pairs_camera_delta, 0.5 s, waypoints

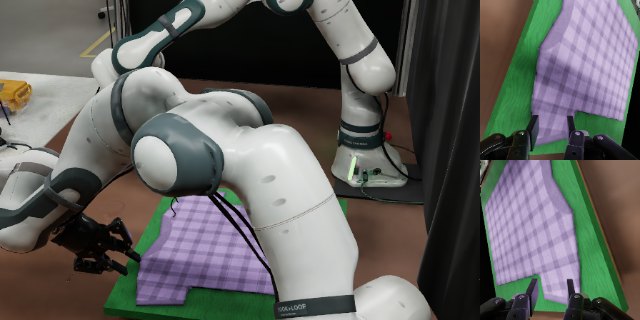R -163 26 1572, 56 83 -3, -61 43 67, 36. L -227 209 1252, 66 53 53, 70 -68 -20, 37. Camera 923, 0 -88 -48

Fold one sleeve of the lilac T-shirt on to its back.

R: position x=+37 y=-41 z=+33 rotation rx=+17.3 ry=+22.3 rz=+17.2 grip=+1 | L: position x=+38 y=+9 z=-24 rotation rx=-14.5 ry=-29.1 rz=-4.9 grip=-1
